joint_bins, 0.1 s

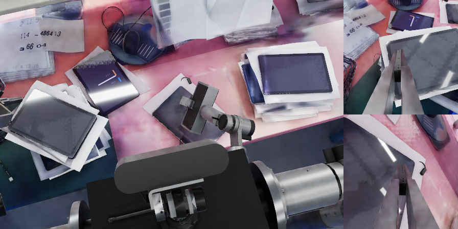R joints 97 -121 -74 -90 -5 52 -85, 463 -142 51, 66 21 -72, 69 -54 48, 0. L joints -112 -69 86 -111 -52 101 31, 498 384 219, 41 -50 -76, -77 -64 0, 0. Camera -84 31 1231, 39 -9 -92, -23 -97 0

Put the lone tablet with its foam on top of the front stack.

150 133 128 147 116 139 160 0 128 128 128 128 128 128 128 0
